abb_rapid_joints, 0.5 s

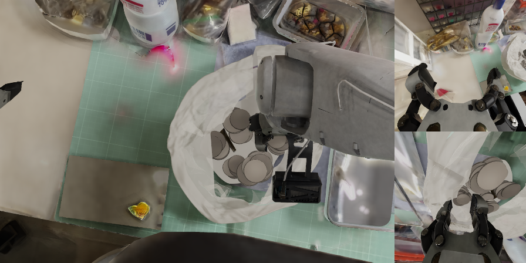R joints 14 -86 -52 -80 -115 -36 -32, 375 -75 37, -9 -4 -99, -17 99 -3, 44. L joints 109 -80 -123 -133 51 -29 -60, 360 351 233, 80 -20 -56, -25 -97 0, 120. Camera 184 22 1030, 17 3 -98, 19 -98 0
T_ROB_R: MoveAbsJ [13.8,-85.5,-52.3,-79.9,-114.8,-35.9,-32.2], vmax, fine, tool0;
T_ROB_R: g_MoveTo 43.6;
T_ROB_L: MoveAbsJ [108.8,-79.8,-122.7,-133.5,51.1,-28.9,-60.2], vmax, fine, tool0;
T_ROB_L: g_MoveTo 120.2;

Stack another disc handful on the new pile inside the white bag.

T_ROB_R: MoveAbsJ [19.8,-92.4,-50.5,-72.0,-115.7,-33.0,-49.8], vmax, fine, tool0;
T_ROB_R: g_MoveTo 43.0;
